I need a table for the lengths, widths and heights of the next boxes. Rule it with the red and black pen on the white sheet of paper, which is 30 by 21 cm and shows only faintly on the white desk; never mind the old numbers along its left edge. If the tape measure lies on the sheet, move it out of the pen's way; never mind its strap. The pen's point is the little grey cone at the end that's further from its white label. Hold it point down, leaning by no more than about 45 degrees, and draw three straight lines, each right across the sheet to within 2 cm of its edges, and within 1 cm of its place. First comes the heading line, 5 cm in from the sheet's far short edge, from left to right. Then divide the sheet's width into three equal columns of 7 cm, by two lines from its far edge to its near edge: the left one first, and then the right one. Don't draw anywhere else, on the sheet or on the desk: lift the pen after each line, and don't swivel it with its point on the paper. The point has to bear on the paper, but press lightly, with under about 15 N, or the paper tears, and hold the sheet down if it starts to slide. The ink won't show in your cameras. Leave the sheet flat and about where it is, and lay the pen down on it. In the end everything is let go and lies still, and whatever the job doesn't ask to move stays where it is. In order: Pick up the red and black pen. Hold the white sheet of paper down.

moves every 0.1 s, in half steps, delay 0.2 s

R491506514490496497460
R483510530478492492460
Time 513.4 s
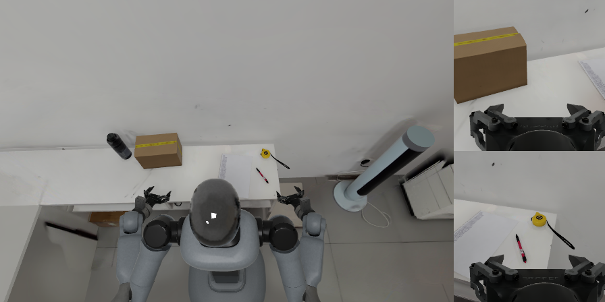C561 R573820366478558578596501526102e568778221 L404820369522559578596500473102e401769221

R470514553469486488460
R462530557461482484460e839280702
R456562552445478479467e803254799
R453578558440476475480e717268868
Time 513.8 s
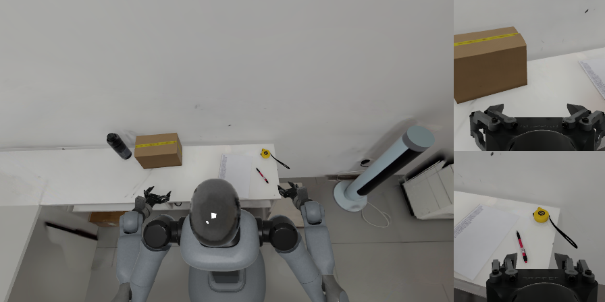C561 R571820372478566572596501528061e589772228 L404820369522559578596500473102e401769221

R457586566440476469493e616254923
R468586572441476465500e509256931
R478588578445478460500e418296904
R478590588449478461500e352358858
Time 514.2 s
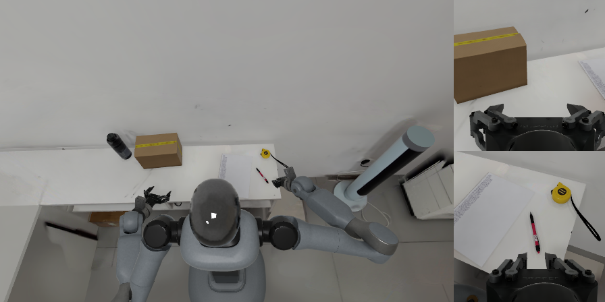C561 R560832382477588542592505540028e628732286 L404820369522559578596500473102e401769221

R472582583457480468500e332426781
R474570574467484474500e342480696
R487548548481490482500
R495532532487494487500
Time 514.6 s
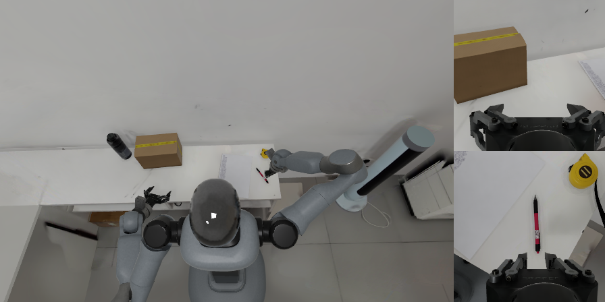C561 R555847395493599509586501550028e609708344 L404820369522559578596500473102e401769221

R497516513494498495500e454496535
R498506509e475490515
R504500501
hold
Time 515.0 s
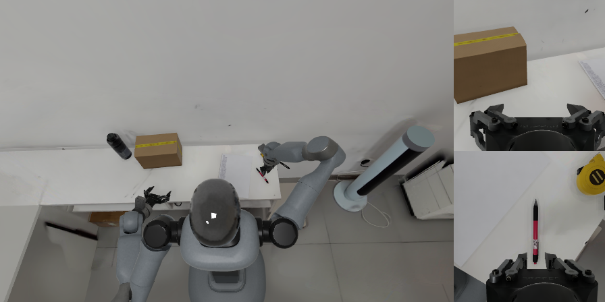C561 R553853400500600501584500554028e594709358 L404820369522559578596500473102e401769221

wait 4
R493526512
R484546523
R482552522e442524543
R488540518e439508538
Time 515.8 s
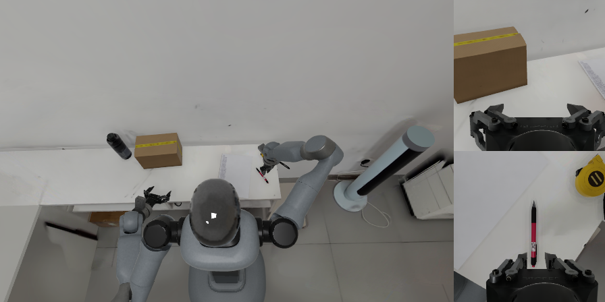C561 R553856402500600501584499554028e591709361 L404820369522559578596500473102e401769221

R500532513
R501530508
R497526503e460506521
R496522505e452498521
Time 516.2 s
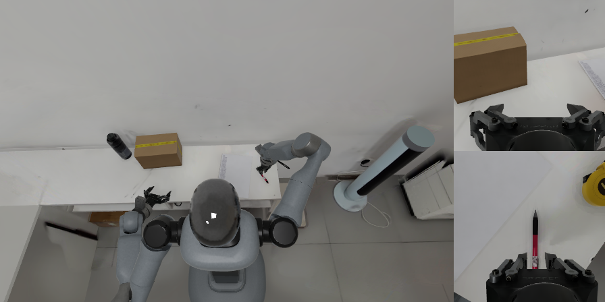C561 R550863406500600501584499554028e582712367 L404820369522559578596500473102e401769221

R505512504
R505510504
R501514498
R500514497e476504511
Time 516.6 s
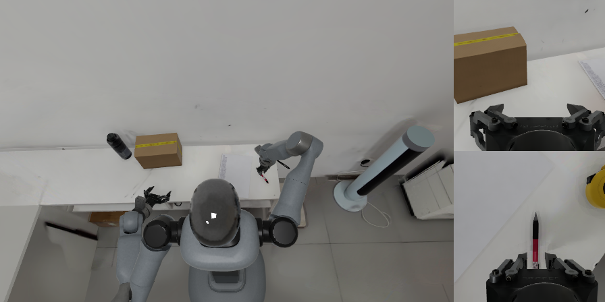C561 R550866406500600501584499554028e576713370 L404820369522559578596500473102e401769221

R500514497e473502511
R503512500
R503508500
R500506497
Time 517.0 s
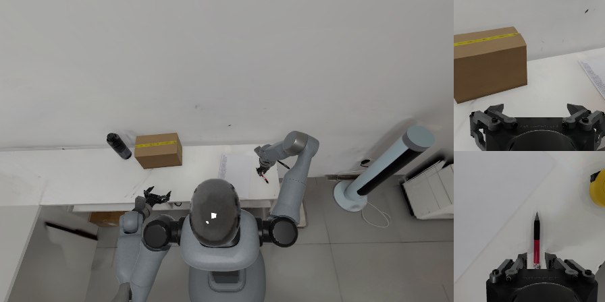C561 R549869406500600501584499554028e573714371 L404820369522559578596500473102e401769221

hold
hold
hold
R501504498497500500472 L512506507500504500464
R500504500497500500472 L526512516500510500464
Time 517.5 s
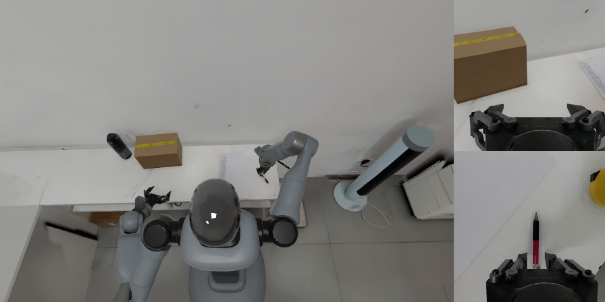C561 R550870406500600501584499554028e573714371 L404820369522559578596500473102e401769221

R502502501500500500482 L540520524500516500473e442498530
R501500498500500500492 L547524531500518500491e430496539
R500500497500500500492 L551528529500520500500
R501500498500500500492e489496504 L550526530501520498500
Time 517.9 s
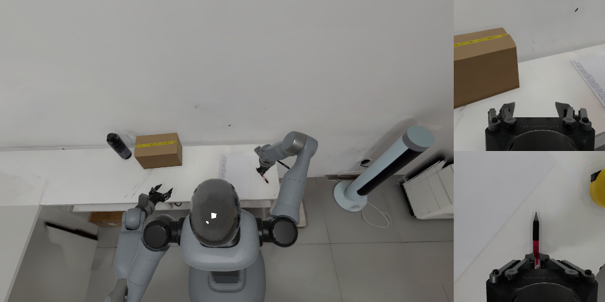C561 R550870407500600500584500554008e572715372 L410823373529559576594500465067e394770226

R501494498e489490501 L549528529500520500500
R501488498 L550528530500520500500e439508559
R493470505500492500492 L552526531498520499500e437504565
R488456511500484500492 L549528529498520499500
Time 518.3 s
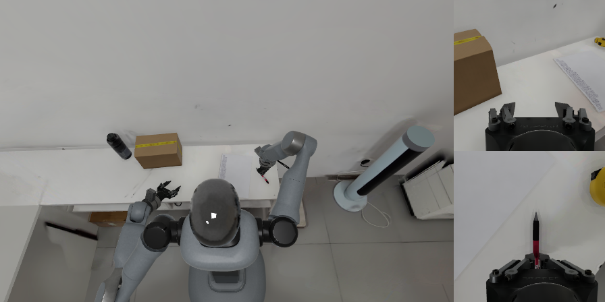C561 R550870406500600500584500554008e571714372 L421828379539558571587500452066e383773236

R477464522500466500492 L547528531500518500500
R467480528500450500492 L547530531500518500500
R464488532503446500492 L549528532500520500500e458508577
R464488535503448500492 L549528532500520500500e459506580
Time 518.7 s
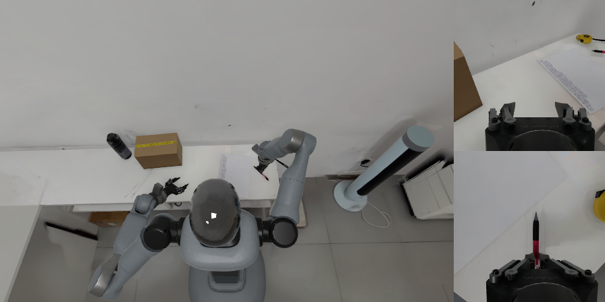C561 R546864408500600499572500569008e568709372 L432833385549558564580499440066e373775249

R464490532500448500492e477506507 L547528531500520500500
R461492535500448500492e485512506 L547528531500518500500
R454494532502450501492 L546530532500518500500
R452494531502448501492 L547528531500520500500
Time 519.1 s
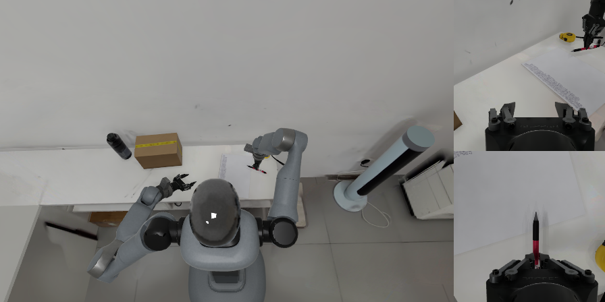C561 R540862414501600500539500592008e561709374 L443838392559558557570499429066e367778265

R456496529500446500492e485520506 L546528532500520500500
R459498531500448500492e498528506 L546528532500518500500
R449500531499450504492 L546530532500518500500e511526573
R449500531500448503492 L549528532500520500500e515526574
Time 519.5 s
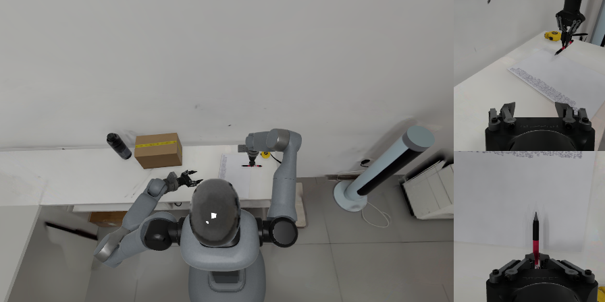C561 R532861419502600500505500600008e556712375 L452842397566558549560499420066e366783278

R452498531501448498492e479526506 L548528533500518500500
R456498529503448497492e488530506 L548528533500518500500
R447492527509454489492 L549530532500520500500
R454486525514458476492 L546528535500518500500
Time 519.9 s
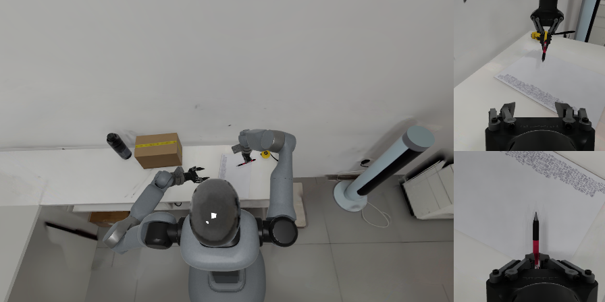C561 R524861425502600500466500594008e552717376 L462848403572557540549500413066e370789292

R450482521517456475492e485520503 L548530533500518500500
R448484517518458478492e505532504 L548530533500518500500
R448488510519458479492 L548530533499518502500
R444490509519458482492 L546530532499518502500
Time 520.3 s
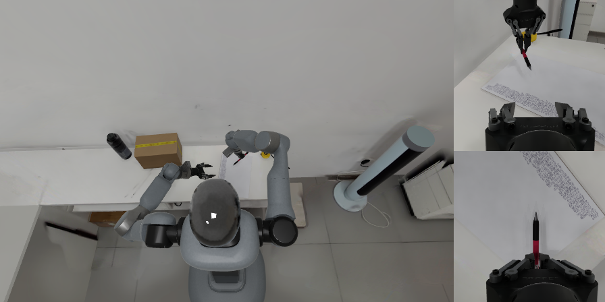C561 R514858432516598515434499575008e546720377 L475853410577557528534500406066e378795308

R448492510521458484492e502534501 L542532531500518500500
R448494510523458485492e504536501 L537536527498518499500
R451496507524458486492 L521538519497510500500
R451496507524458489492 L506538512
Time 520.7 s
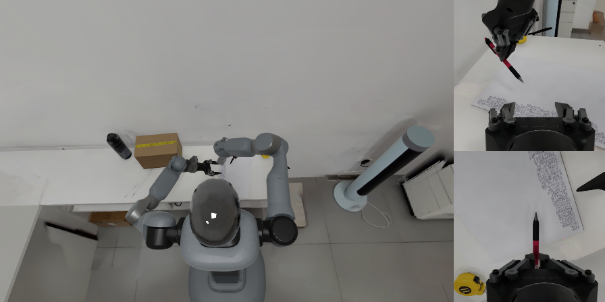C561 R505855437522590538414499551008e546726378 L485859416581557516520500402066e387797321

R451498509528456491492 L499536502
R453502511528456491492e506530499 L502530501
R455504508528458494492e508532499 L500522503
R457506509528460497492 L499518502
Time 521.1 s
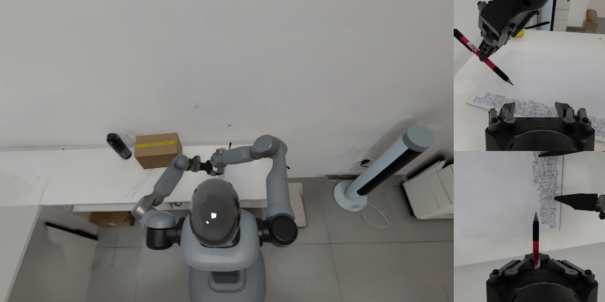C561 R494853442512577562402499520008e546731378 L487865417581557514517499401066e392798326

R464508510525464497492 L499514502
R468508508521468499492e515534497 L502514501
R479510506516476500492e527538496 L498516499
R493512502507486501492 L495516496499498502500
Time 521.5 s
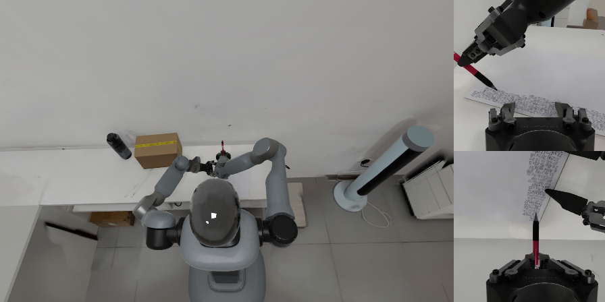C561 R485852445493562578400499491008e546736377 L486869417581557514517499401066e393799326

R495506503504494501492 L495512496
R502500504e508510499 L498510496
Re508508499 L497510495
R503502500 L497510495
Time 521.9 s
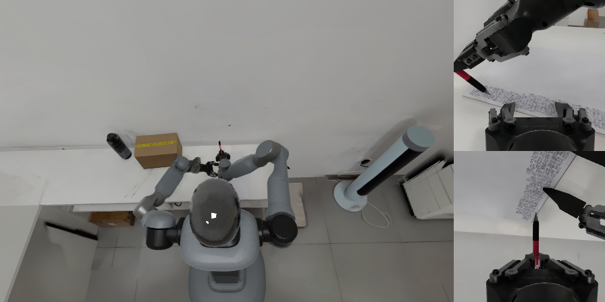C561 R482853446484557581402499481008e549741377 L487870418581557514518500402066e394799326

L497510495
L497510495
L497510495
L497510495
L497508495
L497508495
L497510495
L497510495
L497508497
R500512500 L498506499
R500526500497500500492 L500502500
R501524498e519536492
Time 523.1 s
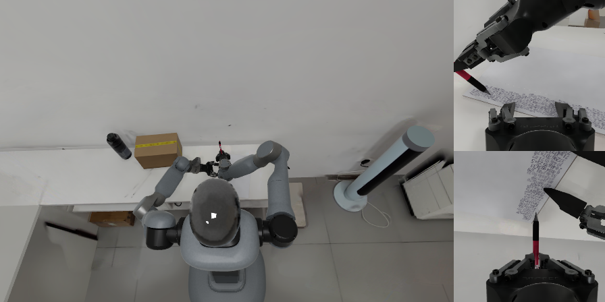C561 R482854446485557581402500482008e550742377 L487870418581557515518500402066e394799326

R500514500e525534492
R514508499
R523504498
R545504492
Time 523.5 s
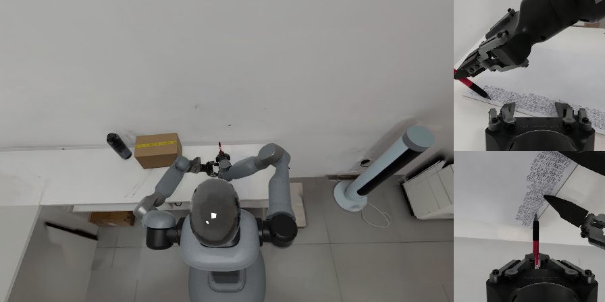C561 R482857446484558580402499481008e553747376 L487870418581557514518499402066e394799326

R560504489e557504490
R567506487e564504488
R565506486
R563506486
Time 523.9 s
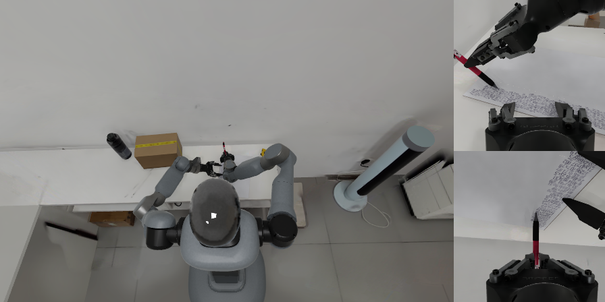C561 R490857445484557580402499481008e560746375 L487870418581557514518499402066e394799326

R571506488 L498504499
R570506487 L498504499
R568506486
R568506486
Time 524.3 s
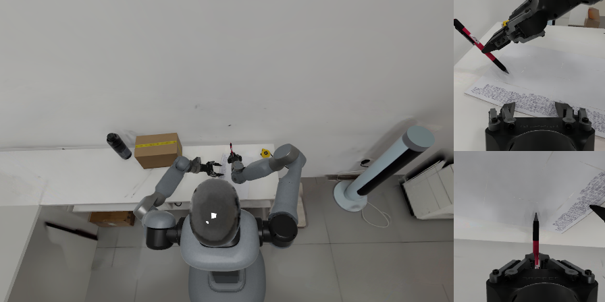C561 R502857443484557580402499481008e570745372 L487870418581557514518499402066e394799326

R568506486
R570506487
R568506486
R568506486
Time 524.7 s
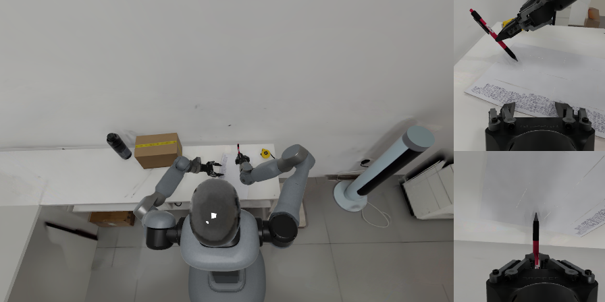C561 R514857441484557580402499481008e579742370 L487870418581557514518499402066e394799326

R570506487
R558506488
R547506489e535502479
R525490492e528494484
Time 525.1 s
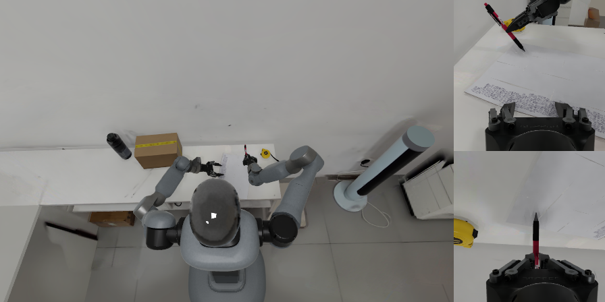C561 R524857440484557580402499481008e586740366 L487870418581557514518499402066e394799326

R511474493
R479470504500486500492
R457476512502474501492
R442478520501462498492
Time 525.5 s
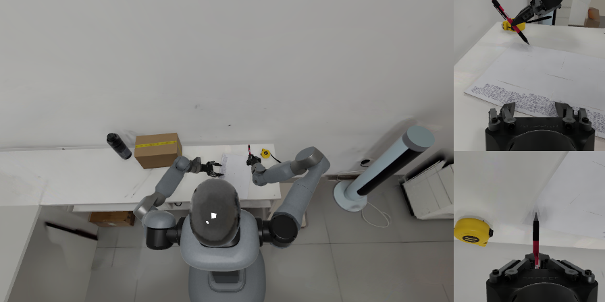C561 R529854438483558579402499480008e591737364 L487870418581557514518499402066e394799326

R431476524501454498492
R426478531503450500492
R426490531503450500492
R428502532503450500492
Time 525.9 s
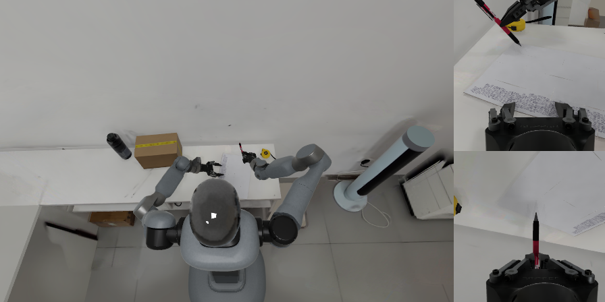C561 R517851440464559573410499456008e591733364 L487870418581557514518499402066e394799326

R428510532503452500492
R441518529501458498492
R446518528501462498492e440526526
R463512524503474500492e450520521
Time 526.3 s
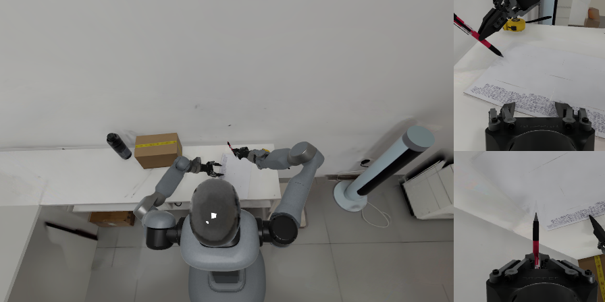C561 R499852445437558552436499423008e583734368 L487870418581557514518499402066e394799326

R475508518503482500492
R491508505501492498492
R499502504
hold
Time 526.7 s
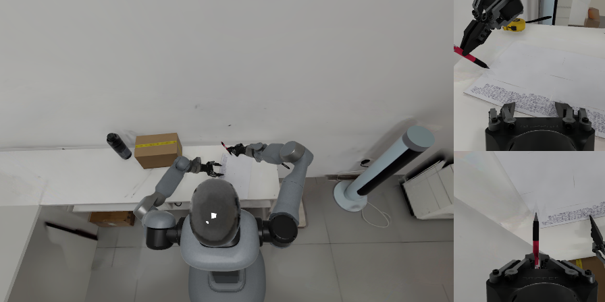C561 R492854448429558540450499413008e575738372 L487870418581557514518499402066e394799326

hold
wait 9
R506510499499504502492 L498502499502500501500
R513520500500510503492 L500502500
R510522500502508501492
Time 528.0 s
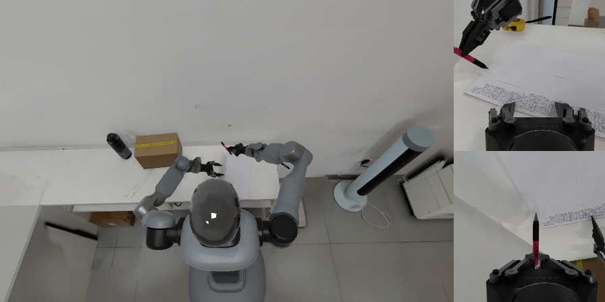C561 R492854449429558540450500413008e574739372 L487870418581557514518499402066e394799326

R503516497
R498508490
R496506479
R494506457
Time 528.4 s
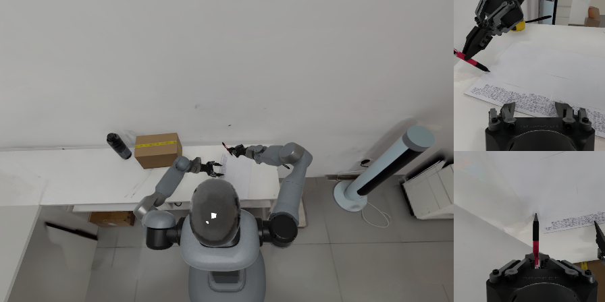C561 R493857449430557543447500415008e574741372 L487870418580558514518500402066e394799326

R492506440
R490506433
R488508432
R490508433
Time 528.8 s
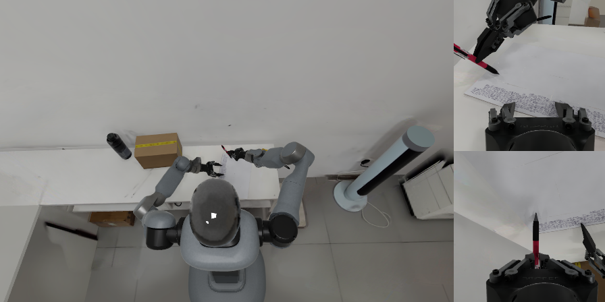C561 R492857442431557544447501415008e576738371 L487870418580558514518500402066e394799326

R490506430
R491506431
R488508429
R491508431
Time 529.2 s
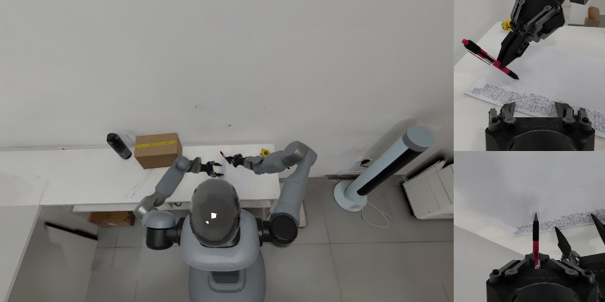C561 R490857430431557545447501415008e578736371 L487870418580558514518500402066e394799326

R490508430
R491508431e518506491
R491508431e520510491
R491508431
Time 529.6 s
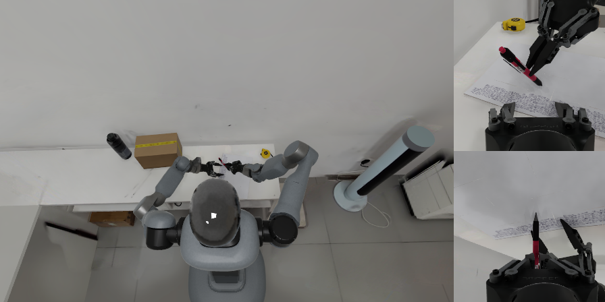C561 R487857418430557544447501415008e579734370 L487870418580558514518500402066e394799326

R488508429
R490508430
R490508430
R490508430e515520491
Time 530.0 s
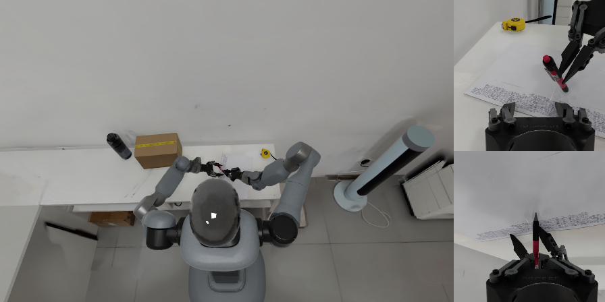C561 R485857407431557544447501415008e581735369 L487870418580558514518500402066e394799326

R488508429e516522490
R491508431
R490508430
R491510428
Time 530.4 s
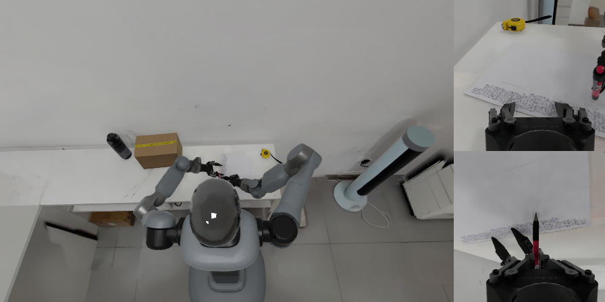C561 R483857395430556545447501415008e582738368 L487870418580558514518500402066e394799326

R490508430
R491508441
R493508451
R497490472e509500495
